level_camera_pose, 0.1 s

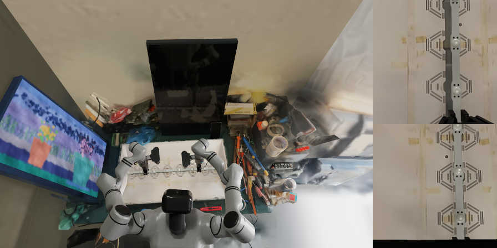R 75 1305 486, 0 100 -1, -6 1 100, 13. L -255 1305 468, 0 100 0, 5 0 -100, 13. Camera 1371, 0 84 54, 100 0 0
R519826372500600499494501600013 L436826367500600500505500400013

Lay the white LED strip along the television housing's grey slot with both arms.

R519829373500600499495501600000 L437829368500600500505500400000
